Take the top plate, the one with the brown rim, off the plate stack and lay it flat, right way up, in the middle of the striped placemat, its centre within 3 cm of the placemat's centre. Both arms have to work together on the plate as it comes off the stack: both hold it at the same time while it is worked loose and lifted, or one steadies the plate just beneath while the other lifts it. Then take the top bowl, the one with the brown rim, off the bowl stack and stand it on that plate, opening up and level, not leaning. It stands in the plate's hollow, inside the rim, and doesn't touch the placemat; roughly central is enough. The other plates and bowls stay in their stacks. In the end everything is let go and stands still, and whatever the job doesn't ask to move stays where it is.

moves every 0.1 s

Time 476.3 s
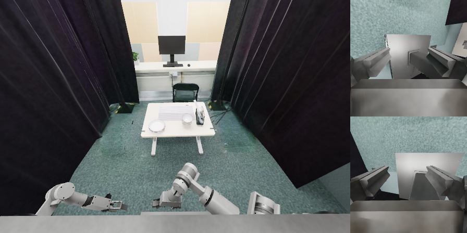C542 R483708290478597500597522501075e570635258 L422716289555584500584445501075e379632215 E500543

B520501500
B520501500
B520502500
B520502500
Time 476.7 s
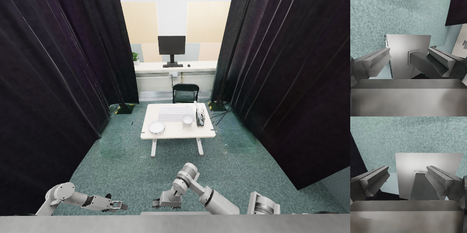C542 R483708290478597500597522501075e570635258 L422716289555584500584445501075e379632215 E500543

B520502500
B520502500
B520502500
B520502500
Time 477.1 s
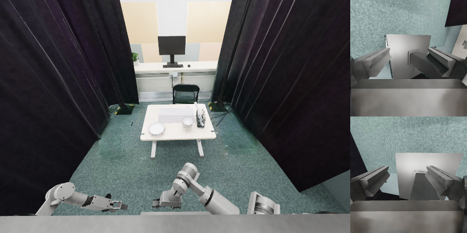C542 R483708290478597500597522501075e570635258 L422716289555584500584445501075e379632215 E500543

B520502500
B520502500
B520502500
B520502500
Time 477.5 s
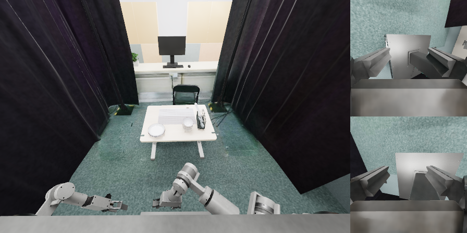C542 R483708290478597500597522501075e570635258 L422716289555584500584445501075e379632215 E500543

B520502500
B520502500
B520502500
B520502500
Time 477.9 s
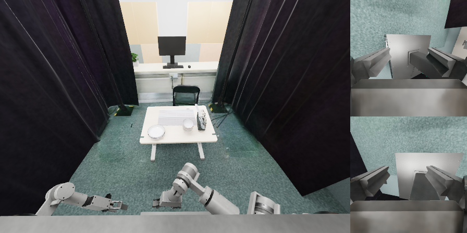C542 R483708290478597500597522501075e570635258 L422716289555584500584445501075e379632215 E500543

B520502500
B520502500
B520501500
B520501500
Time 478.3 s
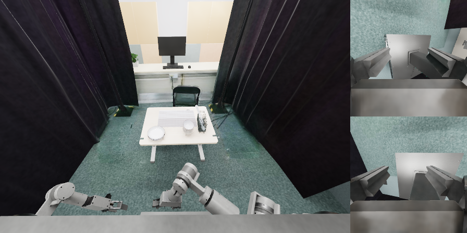C542 R483708290478597500597522501075e570635258 L422716289555584500584445501075e379632215 E500543

B520501500
B520502500
B520502500
B520502500
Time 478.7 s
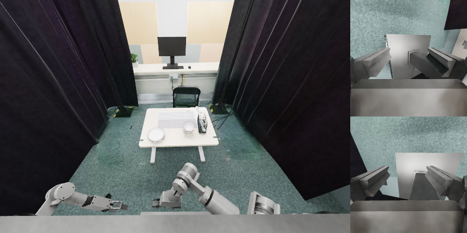C542 R483708290478597500597522501075e570635258 L422716289555584500584445501075e379632215 E500543

B520502500
B520502500
B520502500
B520502500
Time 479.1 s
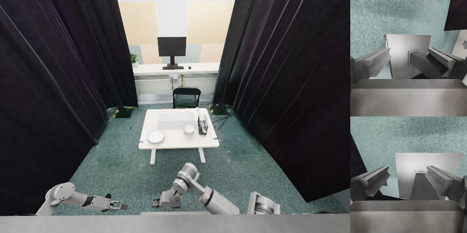C542 R483708290478597500597522501075e570635258 L422716289555584500584445501075e379632215 E500543

B520502500
B520502500
B520502500
B520502500
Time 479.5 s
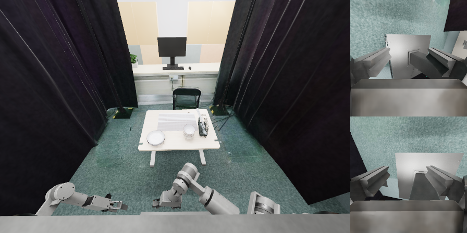C542 R483708290478597500597522501075e570635258 L422716289555584500584445501075e379632215 E500543

B520502500
B520502500
B520502500
B520502500
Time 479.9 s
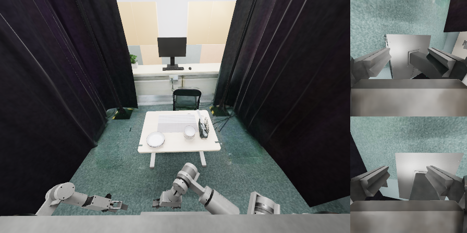C542 R483708290478597500597522501075e570635258 L422716289555584500584445501075e379632215 E500543

B520501500
B520501500
B520501500
B520502500
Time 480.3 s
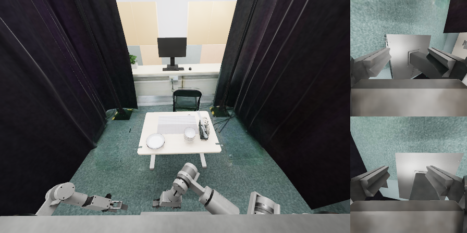C542 R483708290478597500597522501075e570635258 L422716289555584500584445501075e379632215 E500543

B520502500
B520502500
B520502500
B520502500
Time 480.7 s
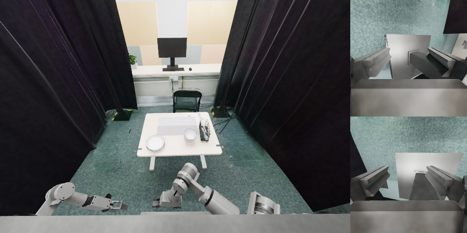C542 R483708290478597500597522501075e570635258 L422716289555584500584445501075e379632215 E500543

B519502500
B519502500
B519502500
B520502500
